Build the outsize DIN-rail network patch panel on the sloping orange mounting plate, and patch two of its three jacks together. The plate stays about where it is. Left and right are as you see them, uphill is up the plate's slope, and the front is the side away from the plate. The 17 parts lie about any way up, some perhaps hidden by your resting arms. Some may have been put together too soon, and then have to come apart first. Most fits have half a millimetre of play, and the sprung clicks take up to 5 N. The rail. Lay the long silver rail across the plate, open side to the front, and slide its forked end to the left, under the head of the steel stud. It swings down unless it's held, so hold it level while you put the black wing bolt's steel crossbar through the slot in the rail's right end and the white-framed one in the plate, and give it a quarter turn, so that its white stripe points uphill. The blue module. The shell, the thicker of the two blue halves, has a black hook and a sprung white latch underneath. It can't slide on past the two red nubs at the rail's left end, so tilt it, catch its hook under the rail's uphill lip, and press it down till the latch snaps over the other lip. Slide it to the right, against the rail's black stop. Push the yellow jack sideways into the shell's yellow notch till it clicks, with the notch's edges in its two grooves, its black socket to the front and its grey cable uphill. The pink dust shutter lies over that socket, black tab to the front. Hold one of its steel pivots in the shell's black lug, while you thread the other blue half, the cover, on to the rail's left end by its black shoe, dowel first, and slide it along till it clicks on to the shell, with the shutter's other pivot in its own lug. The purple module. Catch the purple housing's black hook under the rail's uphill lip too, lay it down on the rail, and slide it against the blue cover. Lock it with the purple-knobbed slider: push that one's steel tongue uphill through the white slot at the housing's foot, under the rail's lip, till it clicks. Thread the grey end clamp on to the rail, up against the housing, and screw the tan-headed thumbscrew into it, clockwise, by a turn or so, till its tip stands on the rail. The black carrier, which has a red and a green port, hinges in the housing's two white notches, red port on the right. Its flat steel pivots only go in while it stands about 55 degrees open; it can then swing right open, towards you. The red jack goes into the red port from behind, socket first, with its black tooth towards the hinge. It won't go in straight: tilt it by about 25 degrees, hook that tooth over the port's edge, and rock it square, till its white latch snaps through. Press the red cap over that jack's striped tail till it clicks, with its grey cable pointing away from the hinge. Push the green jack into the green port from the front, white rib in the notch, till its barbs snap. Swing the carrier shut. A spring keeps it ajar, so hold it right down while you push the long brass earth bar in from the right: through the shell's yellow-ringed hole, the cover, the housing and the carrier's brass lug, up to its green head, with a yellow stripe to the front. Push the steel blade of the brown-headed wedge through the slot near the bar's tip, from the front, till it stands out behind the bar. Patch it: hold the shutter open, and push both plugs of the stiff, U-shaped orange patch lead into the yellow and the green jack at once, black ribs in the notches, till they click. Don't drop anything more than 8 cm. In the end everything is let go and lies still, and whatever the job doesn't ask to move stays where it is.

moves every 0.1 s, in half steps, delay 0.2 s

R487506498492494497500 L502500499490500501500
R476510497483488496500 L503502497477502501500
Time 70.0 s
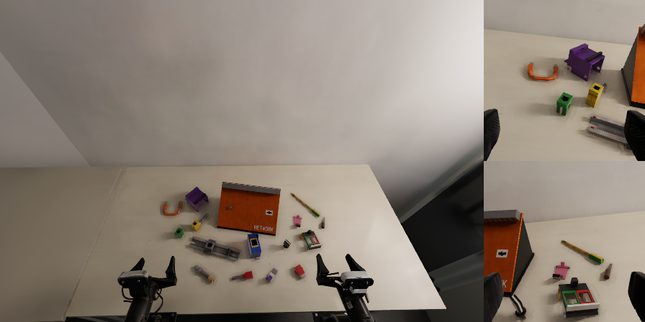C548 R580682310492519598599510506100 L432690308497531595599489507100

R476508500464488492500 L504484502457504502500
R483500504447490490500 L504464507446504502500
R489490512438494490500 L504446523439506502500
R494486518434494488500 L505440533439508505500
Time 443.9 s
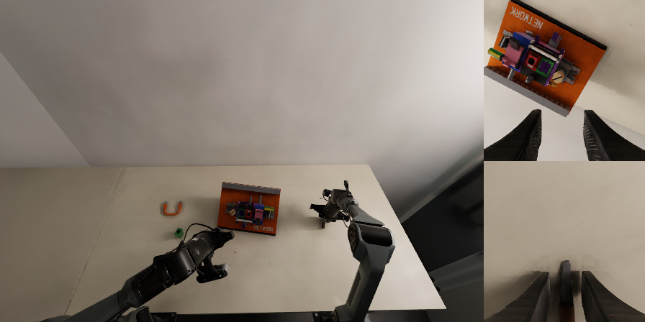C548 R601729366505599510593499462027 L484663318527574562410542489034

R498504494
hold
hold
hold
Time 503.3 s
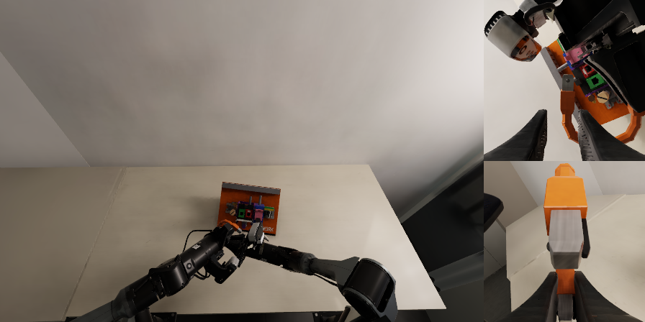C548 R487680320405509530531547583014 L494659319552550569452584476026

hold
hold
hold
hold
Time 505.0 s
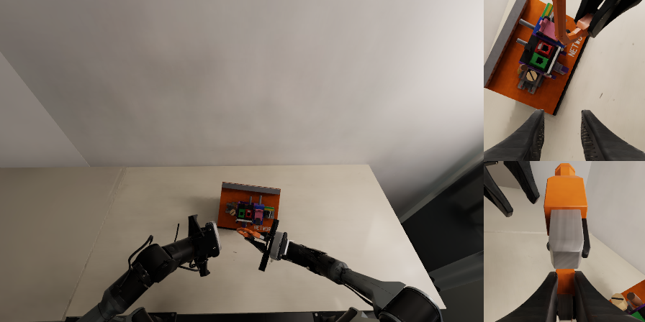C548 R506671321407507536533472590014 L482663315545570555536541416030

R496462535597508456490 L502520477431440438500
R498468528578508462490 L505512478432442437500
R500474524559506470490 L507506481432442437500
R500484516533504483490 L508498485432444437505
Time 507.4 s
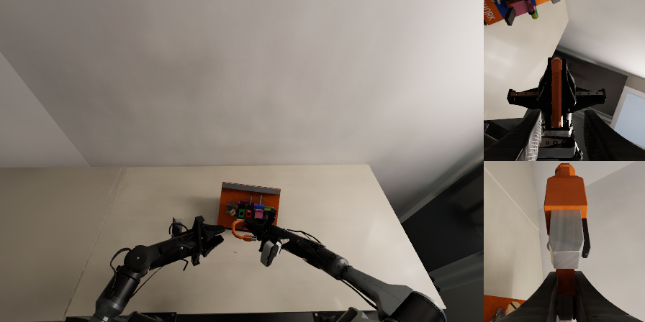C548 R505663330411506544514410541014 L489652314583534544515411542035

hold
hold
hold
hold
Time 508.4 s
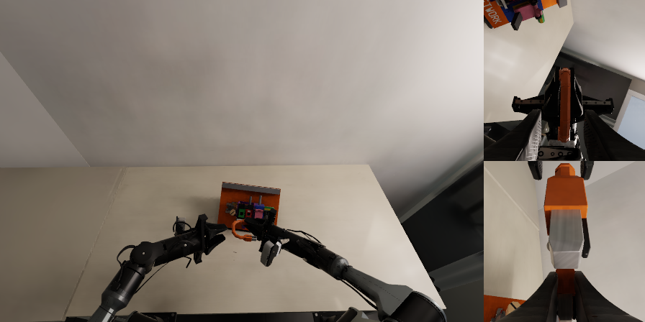C548 R505663330411506544514410541014 L491656317582536544516412544035

L522498510
L515494505
L515494505
L515494505
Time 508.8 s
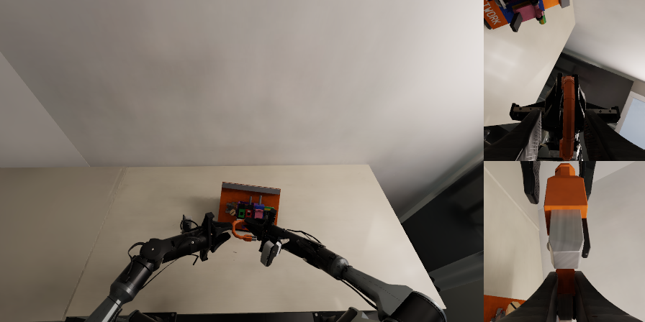C548 R505663330411506544514410541014 L494658319582537543516412545035

L516496507
L518496508
L514492504
L510490502
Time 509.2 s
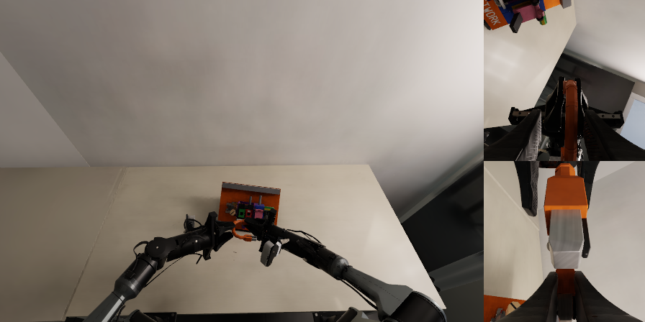C548 R505663330411506544514410541014 L496660320582538543516412546035

L506488500
L504490499
L504490499
L504490499
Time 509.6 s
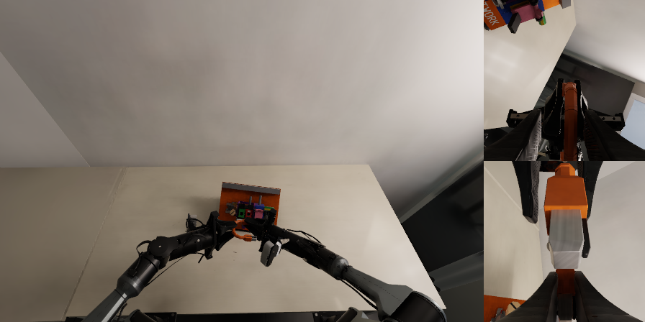C548 R505663330411506544514410541014 L497660321582537543516412545035

L504492499
L502494499
hold
hold
hold
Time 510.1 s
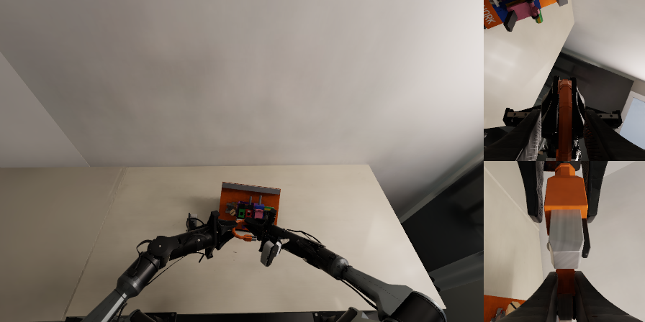C548 R505663330411506544514410541014 L498659321582537543516412544035

hold
L500500500500502500465
L500500500500502500465
L500500500500502500479
L500502500500500500492
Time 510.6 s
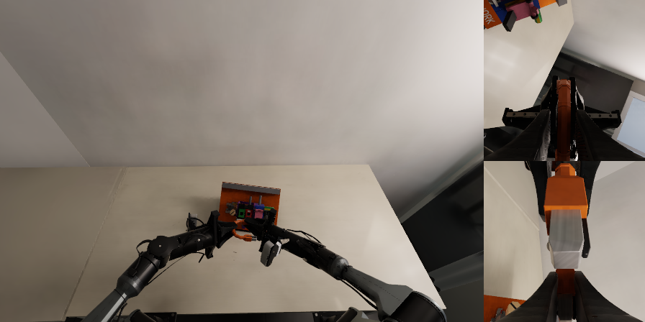C548 R505663330411506544514410541014 L498658321582536543516412544015

L500502500500500500492
L500502500500500500492
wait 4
R499500498500500500514
R499500498500500500514
R516498491500500500511
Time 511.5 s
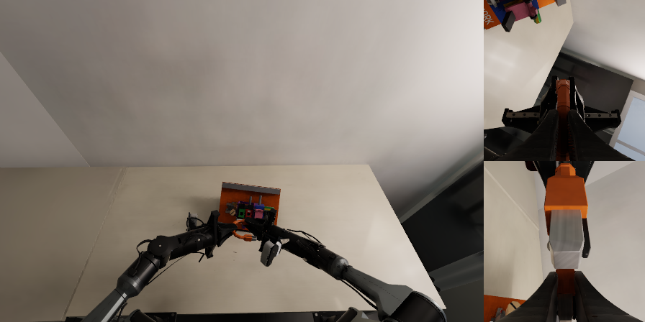C548 R505663330411506544514410541014 L498658321582536543516411544009

R529498485
R536500480
R527504482
R523504483
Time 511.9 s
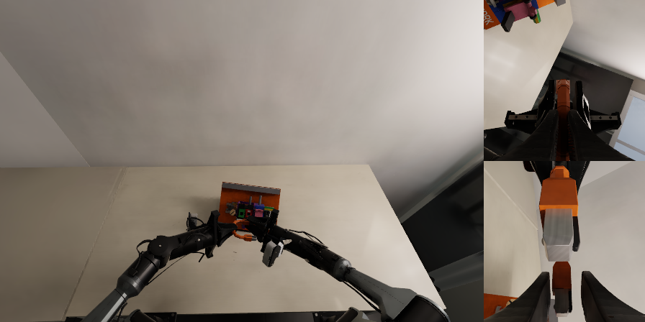C548 R508662329411506545515410540026 L498658321582536544516411543009

R523504483
R523504483
R520504483
R518504484
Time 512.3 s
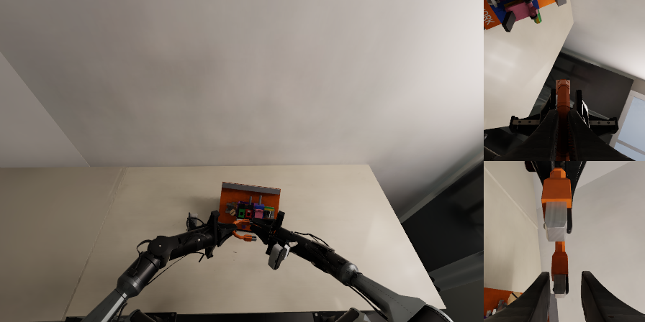C548 R511662327411506545515410540026 L498658321582536543516411544009

R518504484
R518504484
R512506487
R506506489
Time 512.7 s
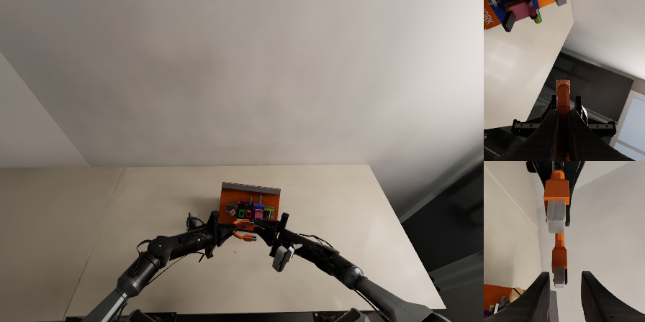C548 R514662326411505545515410540026 L498658321582536543516411544009

R503506492
R503506495
R503506495
R503506495
R500504494
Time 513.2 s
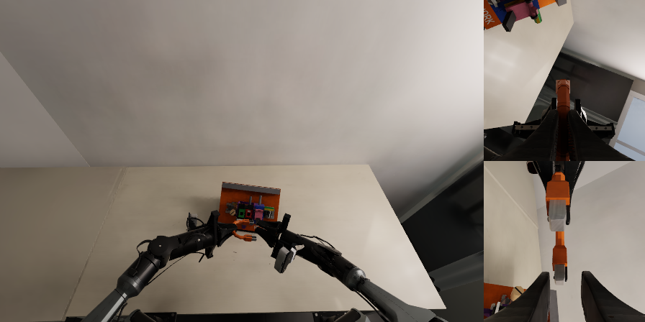C548 R515662325411505545515410540026 L498658321582536543516412544009

R502502496
hold
hold
hold
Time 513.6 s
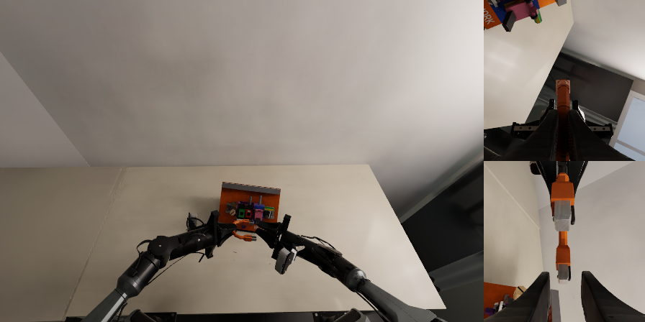C548 R515662324410506544514410541026 L498658321582536543516412544009

hold
R503520510497502497495 L485492492
R508540522495506494495 L469482485503502500492
R520586538488512486485 L454482474512508511492
R531624555482520482488 L447486463524514522492
